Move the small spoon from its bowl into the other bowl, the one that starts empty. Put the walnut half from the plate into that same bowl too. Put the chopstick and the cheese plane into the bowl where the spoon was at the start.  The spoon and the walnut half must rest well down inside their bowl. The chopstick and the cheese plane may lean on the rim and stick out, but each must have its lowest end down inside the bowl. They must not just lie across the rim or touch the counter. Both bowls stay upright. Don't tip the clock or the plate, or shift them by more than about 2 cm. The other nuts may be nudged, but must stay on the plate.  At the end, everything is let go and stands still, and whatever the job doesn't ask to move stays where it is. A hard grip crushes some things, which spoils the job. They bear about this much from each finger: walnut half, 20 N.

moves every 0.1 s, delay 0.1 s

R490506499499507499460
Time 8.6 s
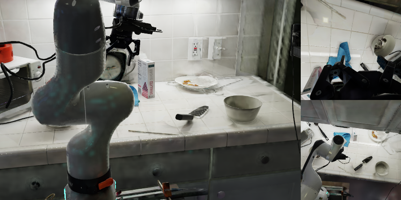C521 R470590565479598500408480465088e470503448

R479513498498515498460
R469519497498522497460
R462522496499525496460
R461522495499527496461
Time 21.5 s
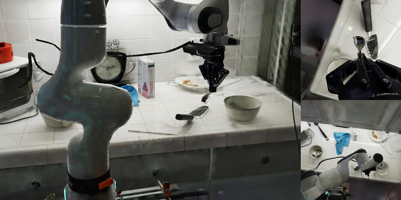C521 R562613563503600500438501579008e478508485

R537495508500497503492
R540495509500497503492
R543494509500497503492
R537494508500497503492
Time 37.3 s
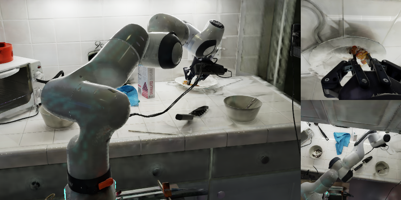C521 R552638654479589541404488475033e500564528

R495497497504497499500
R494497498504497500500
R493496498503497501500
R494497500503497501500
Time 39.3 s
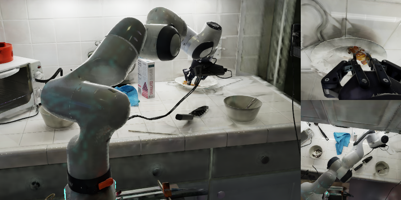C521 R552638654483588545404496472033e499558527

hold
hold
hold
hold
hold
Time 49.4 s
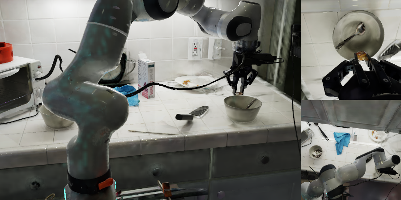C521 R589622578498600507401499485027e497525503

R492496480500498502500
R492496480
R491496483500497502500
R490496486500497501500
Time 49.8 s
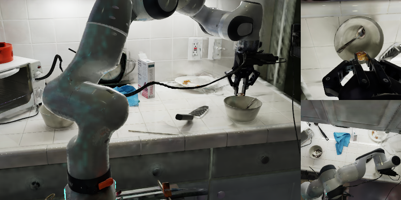C521 R589622575498600506401499486027e497524503

R489496489501497501500
R488496490501497502500
R488496491501497502500
R488496491501497502500
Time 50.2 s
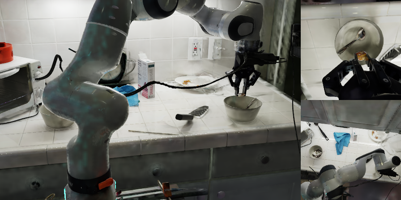C521 R590621574498600505401499485027e497524502

R489497491
R490499493
R493502495
R496503499
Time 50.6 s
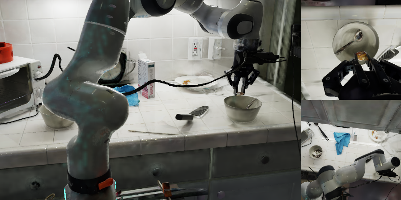C521 R587620572497600506401498483027e496522500

R499503501
R502503502
R504502502
R504501502
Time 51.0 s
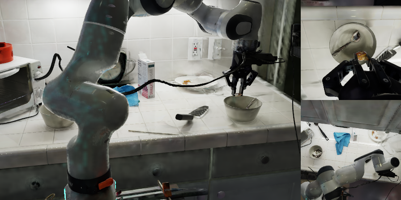C521 R586620571496600506402497482027e495521500

R504501502
R504501503
R504500503
R504500503
R503501503
R503501503
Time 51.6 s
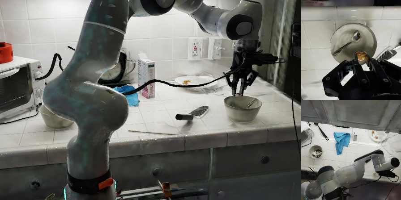C521 R586620571496600506402497483027e495521500

R502501502
R502501502
R502501502
R502501501
R501501501
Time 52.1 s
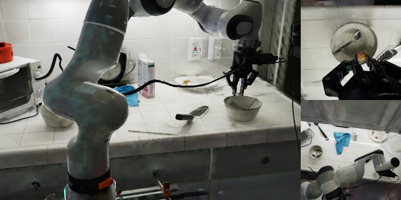C521 R587620572497600506402498483027e495521500

hold
hold
hold
hold
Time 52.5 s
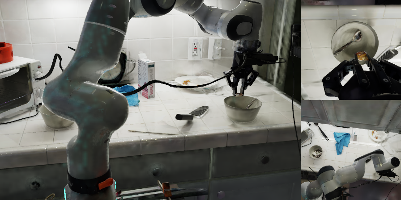C521 R587621572497600506402498482027e496522500

R500510499
R501521499
R501521499
R501525500
R499524500
R499522501
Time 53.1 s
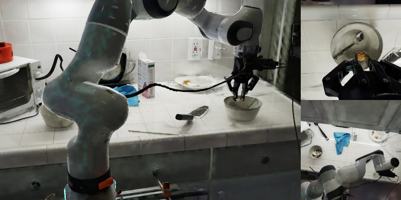C521 R588627572497600505401498483027e497524502

R497516500
R497514500
R496512500
R496511500
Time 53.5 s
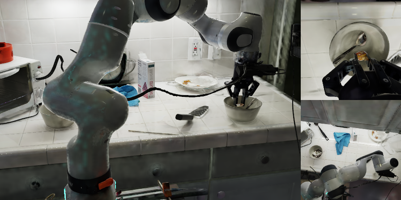C521 R589632572497600504401498483027e498526503

R495509500
R495509500
R495510500
R495510500
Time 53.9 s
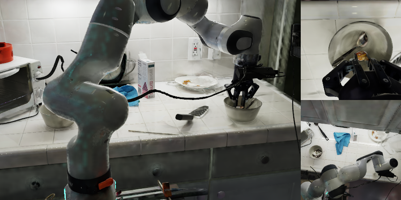C521 R589634572497600505401498483027e499527504

R495509499
R495507499
R495504499
R495502500502500500506
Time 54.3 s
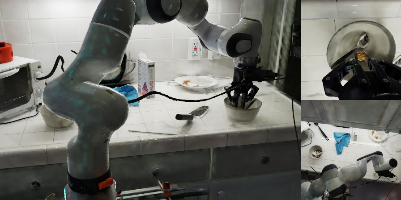C521 R589636572497600505401498483027e499527505

R495501500502500500506
R495501500502500500505
R495501499
R495499498
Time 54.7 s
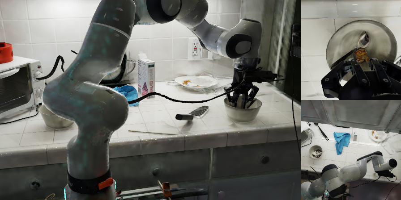C521 R589637572497600505401498484033e499527505

R496497498
R497496498
R497495499
R498496499
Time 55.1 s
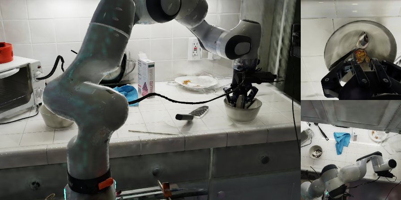C521 R588637572497600506401498483033e499527504

R499498500
hold
hold
R500502500
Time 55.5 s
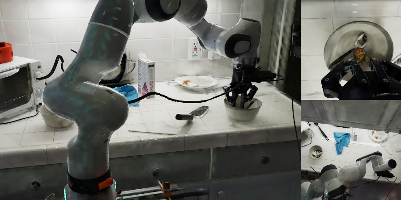C521 R587636572497600507401498483033e498526504

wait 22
R502486500
R502472499
R497455497499500501517
R490441491498501502517
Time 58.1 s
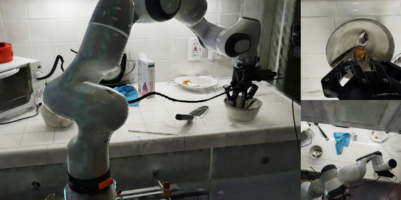C521 R588634573498600507401499483034e498526503

R474446485494508502515
R461457481491516502505
R449474479489520503500
R442487477488521503500
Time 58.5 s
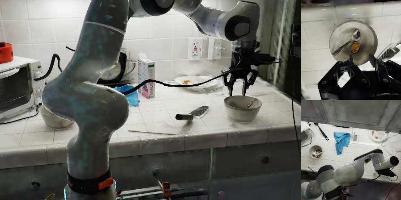C521 R583620573498600503400498493050e493521500

R450494477490517503500
R451497475490518503500
R450497473489519503500
R457496473490517502500
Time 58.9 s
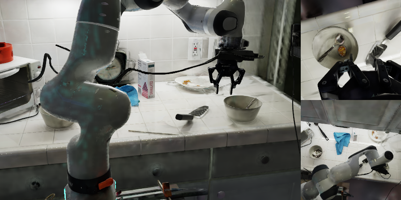C521 R571620571496600496400496507050e488517499

R454498474490517502500
R451499474490518502500
R455500475491516502500
R454502474491517502500
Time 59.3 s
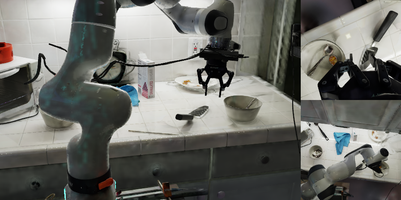C521 R560621568493599488403496524050e484515497

R455503474491517502500
R457503474491516502500
R467500477493512501500
R471499478493510501500
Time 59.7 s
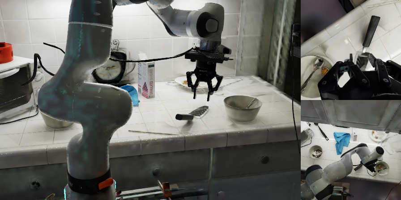C521 R550624565490598483407497538050e481513496

R474498479494509501500
R475498480494509501500
R477498481494508501500
R479497481495507501500
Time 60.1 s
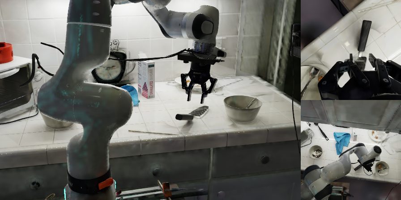C521 R544625564488597480411498545050e479512495

R481496482495506501500
R482496482495506501500
R482495482495506501500
R482495483495506501500
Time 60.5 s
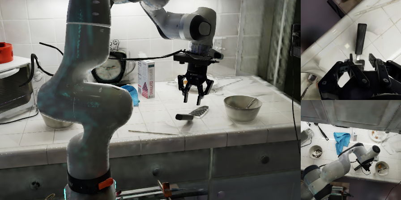C521 R541626563486597478413499549050e479512495

R485495484496505501500
R488494484497503500500
R490493485497503500500
R491493485498502500500
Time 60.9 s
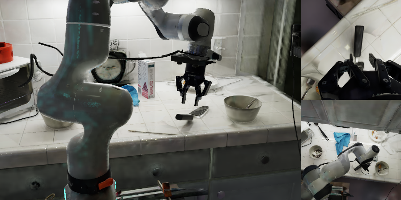C521 R539627562486596477414500551050e478512495

R491493486
R492493486
R492494488
R494495491
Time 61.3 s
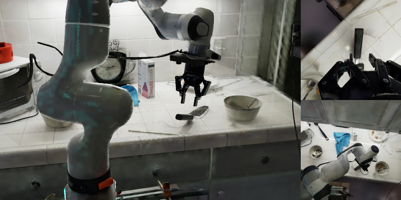C521 R538626560485596476415500552050e478511494

R497497495
R499499498
hold
R501502501
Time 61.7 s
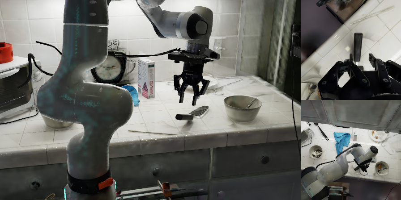C521 R536625558485596476415500553050e477510491

R502502502
R502502502
R502501502
R502501502
R502501502
R502501502
R502501502
R502501502
R502501502
R502501502
R502501502
R501500501
R501500501
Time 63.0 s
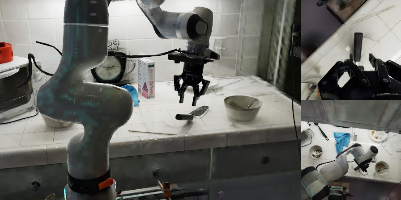C521 R536625559485596475415501553050e477510492

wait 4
R501512499
R501521500500501501500
R502524500
R502527502
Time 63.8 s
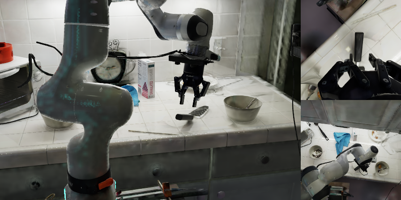C521 R537628558485595473415501553050e478511494

R501526503
R501523504503502501500
R500518504503501501500
R499515503503501501500
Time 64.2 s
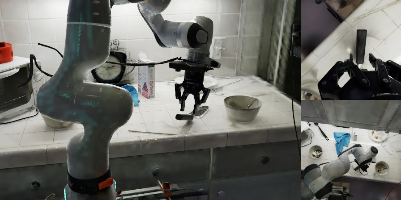C521 R538634558485595472415502553050e479513497

R499513503504501501500
R499513503504501501500
R499513503504501501500
R498514502504500501500
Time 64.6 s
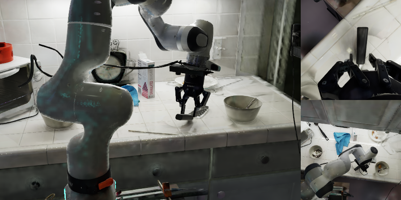C521 R538637558485595472416503554050e479514499

R498512501504500501500
R498510501504500501500
R497507501504500501500
R497505502504500501460
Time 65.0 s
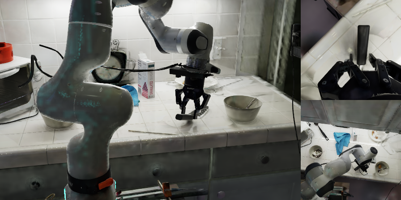C521 R538639558485595472416503554050e480515500

R497504502504500501460
R497504502504500501460
R497503500503500501463
R497502499502500501473
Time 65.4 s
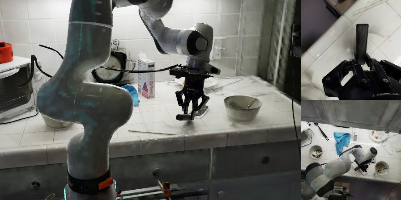C521 R538640559485595474416502554027e480515500

R498500499502500501473
R498499499501500501473
R498499499
R498499499
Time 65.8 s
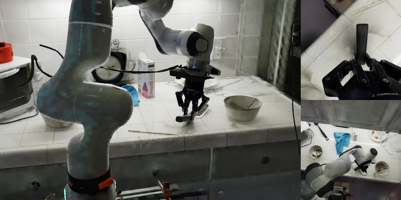C521 R538640559485596475416500554027e480514500

R498499499
R498499499
hold
hold
hold
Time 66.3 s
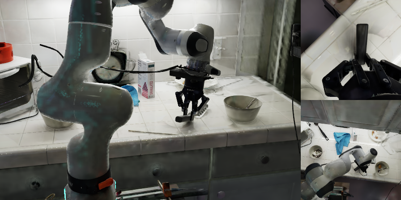C521 R538640559484596475416500554027e480514499

hold
R498485500
R496470500
R483464500502502498490
R471462499503504495490
R460466498504506493490
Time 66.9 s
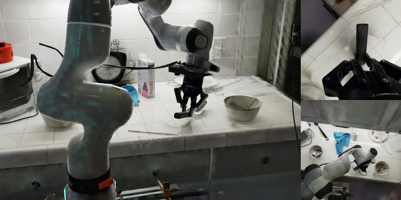C521 R535634560484596478416499555027e477511494

R452474496504507491490
R450481497505507490490
R450486496506508490490
R464490496505506492490
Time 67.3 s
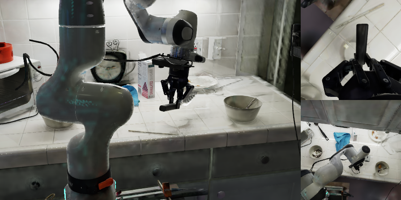C521 R520628560490598483420502560027e472506483

R465491496505506492490
R465490497506507492490
R460490499506508491490
R468491499505506493490
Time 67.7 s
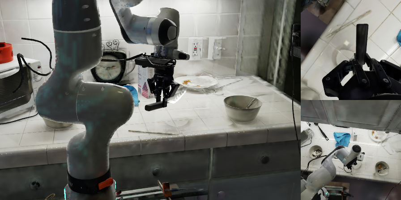C521 R510626560494599488423503563027e468503474

R465490499506506493490
R464489500506507492490
R459489500507507491490
R468490501506506493490
